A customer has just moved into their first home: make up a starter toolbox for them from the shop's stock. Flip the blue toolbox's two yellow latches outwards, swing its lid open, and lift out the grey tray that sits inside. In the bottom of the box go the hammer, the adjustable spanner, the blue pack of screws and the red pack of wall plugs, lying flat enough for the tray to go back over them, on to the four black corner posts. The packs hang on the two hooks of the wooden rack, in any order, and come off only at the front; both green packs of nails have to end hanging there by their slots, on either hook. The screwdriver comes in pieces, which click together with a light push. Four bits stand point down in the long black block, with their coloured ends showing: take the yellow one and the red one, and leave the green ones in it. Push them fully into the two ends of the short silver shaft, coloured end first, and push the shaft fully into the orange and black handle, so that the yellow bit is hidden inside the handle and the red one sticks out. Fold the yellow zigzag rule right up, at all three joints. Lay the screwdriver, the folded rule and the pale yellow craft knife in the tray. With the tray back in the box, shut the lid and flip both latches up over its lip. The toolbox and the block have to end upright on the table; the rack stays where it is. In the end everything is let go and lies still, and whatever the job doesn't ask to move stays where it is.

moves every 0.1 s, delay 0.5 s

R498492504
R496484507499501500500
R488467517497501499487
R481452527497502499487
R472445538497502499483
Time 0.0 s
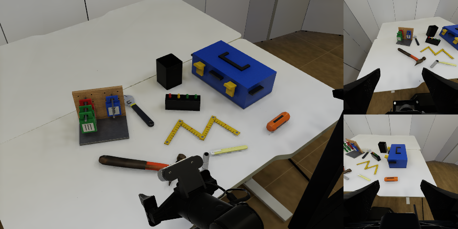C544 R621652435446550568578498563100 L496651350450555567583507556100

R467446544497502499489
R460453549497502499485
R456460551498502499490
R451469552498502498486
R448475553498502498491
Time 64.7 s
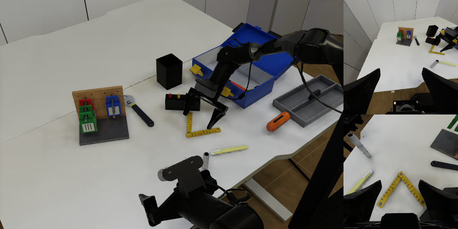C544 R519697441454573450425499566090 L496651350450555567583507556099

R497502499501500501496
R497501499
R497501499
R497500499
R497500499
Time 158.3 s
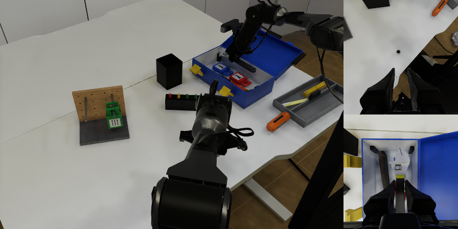C544 R557686519478594526577500564020 L525668387504595531599501483028

R496541499504501501490
R496538500504501501490
R497533501
R498523501
R499515501
R500510500
R500509499
R500510499
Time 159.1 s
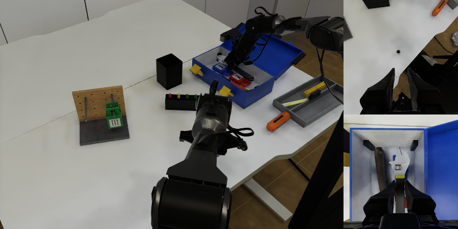C544 R556696518477593530578499563020 L525668387504595531599501483028

R500510499
R500508499500499498514
R500506499500500499507
R500503500500500499505
R501503499
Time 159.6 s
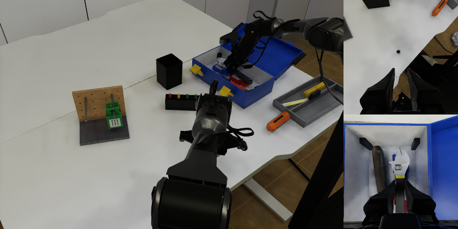C544 R556698518477592531578499563020 L525668387504595531599501483028

R502503498
R502503498
R502503498
R501503498
R501503498
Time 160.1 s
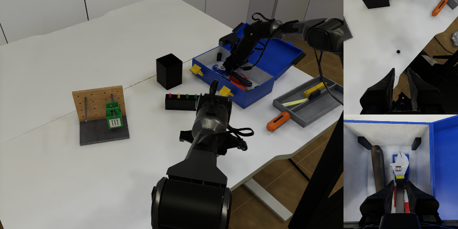C544 R555699519477592532577497563027 L525668387504595531599501483028

R502503499
R501502499
R501502499
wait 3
R501493500
R501486500
R501468500
R498450500
R481444492503497503500
R466448483504495504500
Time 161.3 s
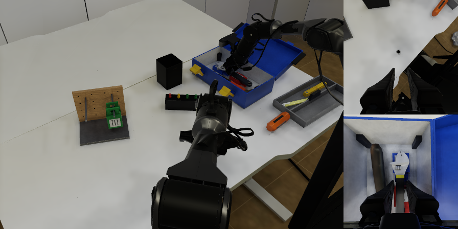C544 R556700518478592531577497563027 L525668387504595531599501483028

R450463471505493505500
R443474464505492505500
R441481461505492506500
R442484460506492506500
R444491458505492507500
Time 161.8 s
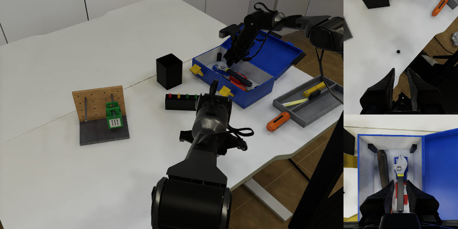C544 R552687516477592531576497565027 L525668387504595531599501483028

R444496456505492507500
R446502454505491508495
R447504452504491508495
R452507452504491508500
R458511453503491507500
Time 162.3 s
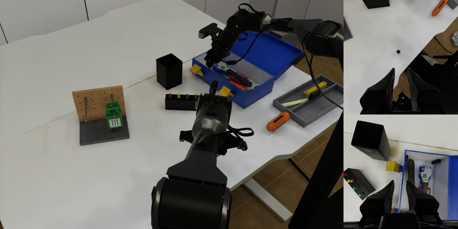C544 R529680499469589532568497574027 L525668387504595531599501483028

R469511464502493506500
R478509475501495505500
R488505488501498503500
R495501497
R497499501
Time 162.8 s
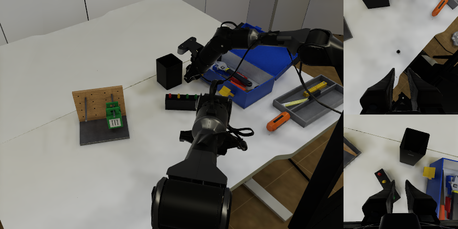C544 R509683479457585532558498582022 L525668387504595531599501483028

R498499501
R498498501
R497498501
R498499501
hold
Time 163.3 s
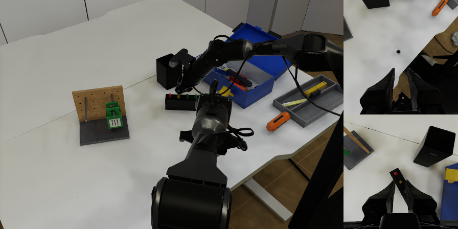C544 R504686472454583531554499584022 L525668387504595531599501483028

hold
hold
hold
R499508503 L500500499499495497500
R498516505 L500500498497490495500
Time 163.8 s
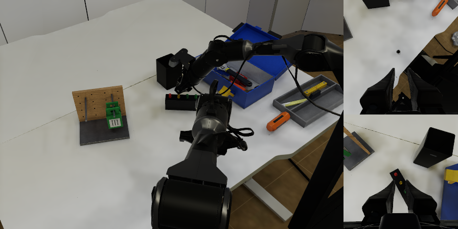C544 R504686472453583531554499584022 L525668387504595531599501483028

R497522507 L500502497492477487500
R497524508 L501503496487466481500
R498516507 L502504496483458476504
R500507505 L504505497481455474500
R500500504 L505505499480453473505
R500498503 L505505501480453472500
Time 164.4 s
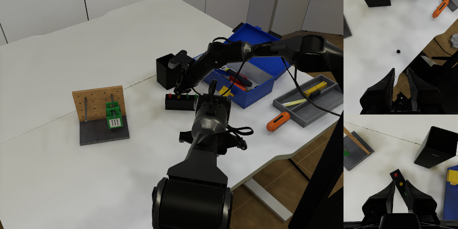C544 R503689472453583531554499584022 L524668387506595530600496492028

R501498503 L504504504480452472500
R500498503 L504504507481452472500
R501498503500501500495 L502504510481453472505
R501498502500501500495 L500504512481453471505
R500493501500500500493 L497506513480453471500
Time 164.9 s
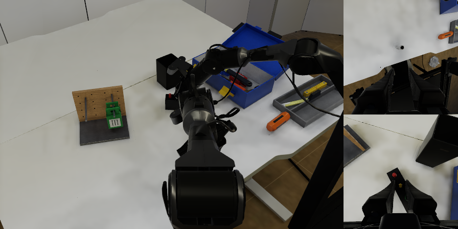C544 R502694473453583531554499584022 L524670387525595518578469554034

R500488501499500500493 L496507513480453470500
R501479500500500500494 L493509513479454470500
R501472499499500500495 L490511514480455470500
R502465500500500500495 L492522512484466477505
R502458501500500501495 L494533509488476483505
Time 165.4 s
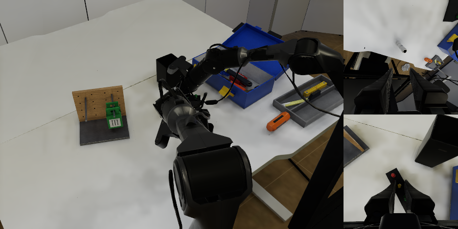C544 R502694474453583531554499584016 L522671392546586523512468594039

R503461499500500501495 L497534504493488491500
R504465498500499500495 L499530502496495495500
R515474489498498496506 L501518500498499497500
R526481479495497492500 L502509500
R541492466492495488500 L502504499
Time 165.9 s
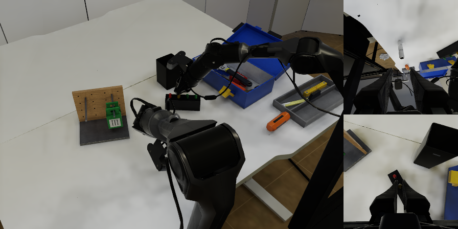C544 R502686474454583531555499584008 L517678396558574534453496588043

R551502456491493485500 L503503498
R556514451490492484500 L503503498
R557520450490492484500 L503503498
R553525453491492486500 L502502498
R551528457491493487500 L502501499
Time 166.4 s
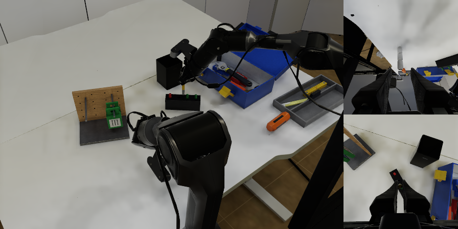C544 R509677471459587528554498584008 L517685397558573535448500586043

R538523467493494491500 L502501499
R525516476495495495500
R510506485497497499500
R503500490
R499497492
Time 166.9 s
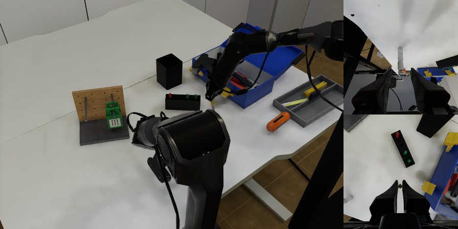C544 R533686454478596514546498589008 L517686397559573534448501586043

R498497493
R499497493
R499497493
R499498494
R499499496
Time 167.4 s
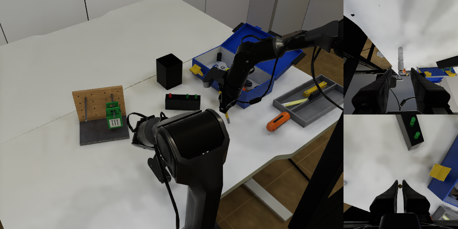C544 R540691450482598510544499590008 L517686397559573534448502586043

hold
hold
hold
hold
R499505501
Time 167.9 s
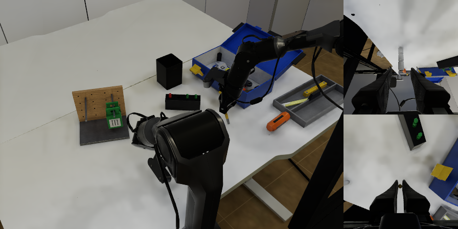C544 R539690448481598509543500590008 L517686397560573534449502586043

R498511501
R497518501
R496525502
R493526504
R490524506
R487521508
R486522508
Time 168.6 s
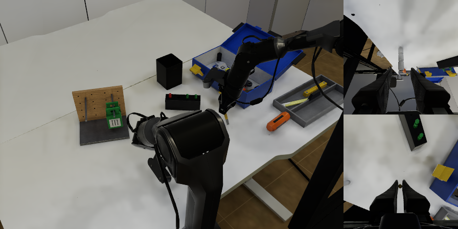C544 R538691448480598509543500591008 L517686397560573534449502586043

R488526507
R492529506
R496527505
R498524504
R498514504500501499506
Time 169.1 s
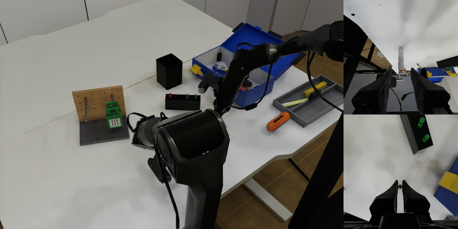C544 R534697450479597510542500591008 L517686397560573534449502586043

R497507504
R500500500500500500500
R500500500500500500506
hold
hold
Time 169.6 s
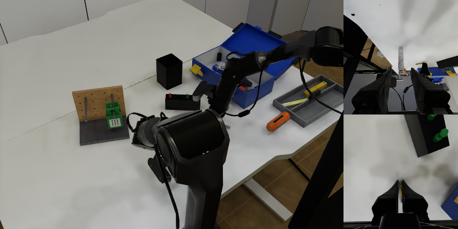C544 R532705450481598509542500591003 L517686397560573534449502586043

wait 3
R502496500500500499514
R503491500500500499512
R517489495497498492517
R531488490494496485510
R536491488493495482509
R534493490493496483500
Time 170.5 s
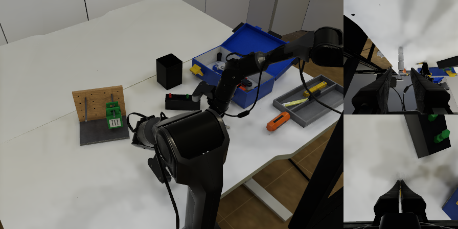C544 R532705450480598509542500591005 L517686397560573534449502586043

R522495495496498490500
R512496499498499495500
R505496501
R503498502
R504498502
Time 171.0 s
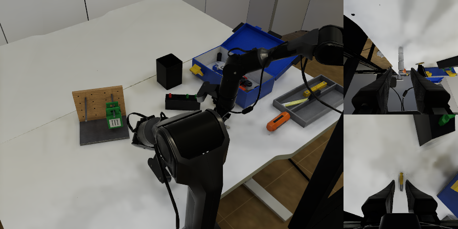C544 R541703447496600502536500593025 L517686397560573534449502586043

R503498502
R502498501
hold
hold
hold
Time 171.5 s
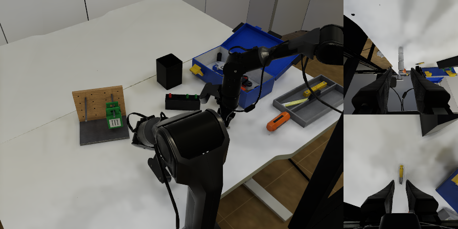C544 R543702446499600501535500594025 L517686397560573534449502586043

hold
hold
hold
hold
R500508500500502500500 L504505503
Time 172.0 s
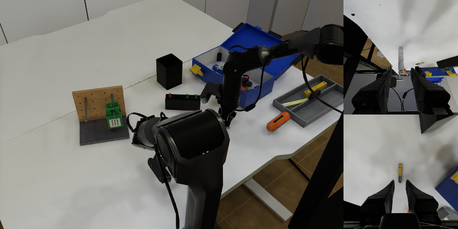C544 R543701446500600500536500593025 L517686397560573534449502586043

R500516500500504499500 L509510505
R500522500500504499500 L515518509
R501527500500504499500 L518523513
R501523500 L515521513
R502516499 L511517511
R502511499 L506510507
R502509499 L503505504
R502509499 L501503502
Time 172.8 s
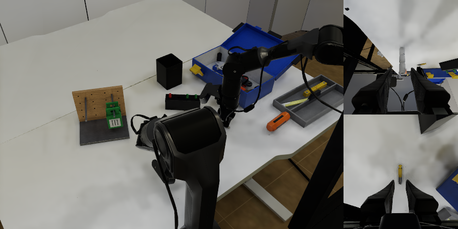C544 R543704446500600501538500592025 L522690398561572533449504586043

R502509499 L500502501
R502508499500500499475
R501506499500500499475
R501496499500500500488 L500501501501501501460
R501489499500499500492 L500501500501501501460
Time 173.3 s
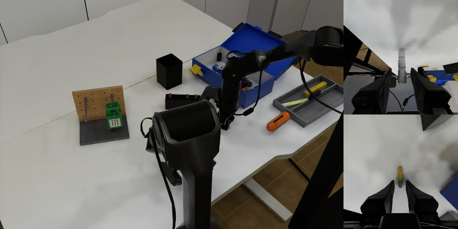C544 R543706447500600501539500592025 L525694401560572534448503586043

R497476499501489502492 L500493500501501501470
R493464499502480505492 L500485500501501501482
R487454499505465509492 L498476504510511506482
R482451499508455511492 L496469509519521510482
R480450499511448512492 L495469514530533516490
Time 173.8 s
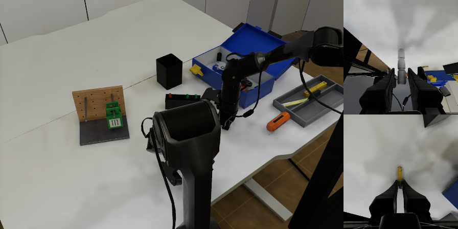C544 R543708446500600500540500592009 L525695401560572534449502586018

R479450498513446512492 L494471516536541520490
R480449497515446512492 L492473517539544523490
R480448497517446513492 L492473517541545524490
R481448497519448513492 L491473516541546525490
R483448497520450512492 L491473515541546526490
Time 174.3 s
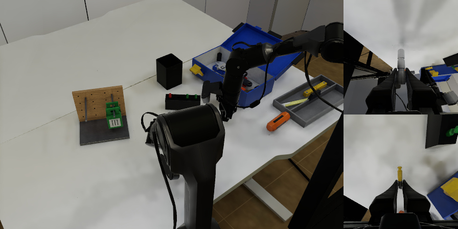C544 R540695446491600503498497600009 L524689403559573535464485592018

R484457492517461510492 L491472515541545527490
R485465487513471507492 L491472514541545527490
R485475484507484506492 L490472513541544528490
R486480484504492505492 L490472512541544529490
R490485490502497504492 L490472511540543528490
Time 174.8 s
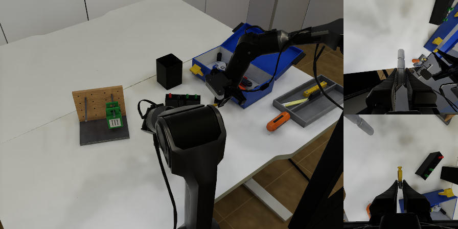C544 R535679445472596509435474571009 L522680410559572536531438572018

R493486495502499503492 L490472511538541528490
R496488499502499503492 L492476508530532522490
R497489501 L494480505523524517490
R498490501 L495485502513514510490
R498490501 L496488501508507505490
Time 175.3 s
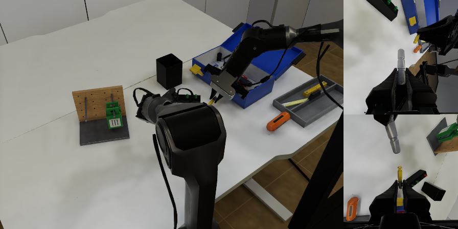C544 R531673439465593509421465550009 L520672416556572541579438501018

R498491501 L497489500504503502490
R499492501 L497490500503501501490
R499496500 L498490500503501501490
L498490501503501501490
L498492501
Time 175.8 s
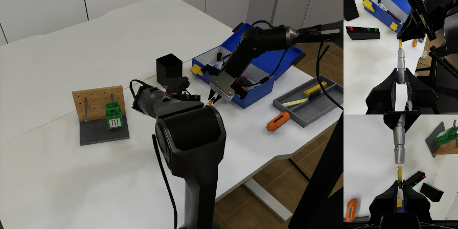C544 R530672438464593509421464550009 L519668417555572543583460460018

L498495500
L499498500
hold
hold
hold
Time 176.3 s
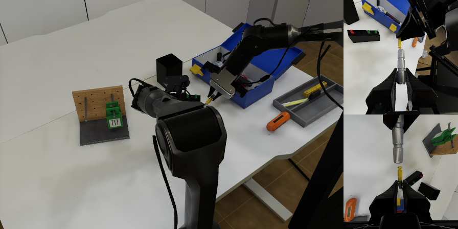C544 R530670439463592510421463549009 L519666417555571544583462459018

R501497499501502499492
R501495498502503498492
R502494497502504498492
R503495497502504497492
R503498498501503498492
R502499499
R502501499
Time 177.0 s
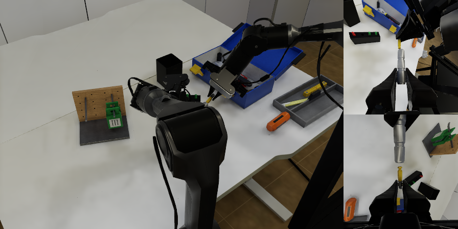C544 R530669439463592512422462549009 L519665417555571544583462458018

R502501499
R502501499
R502501500
R502501500
hold
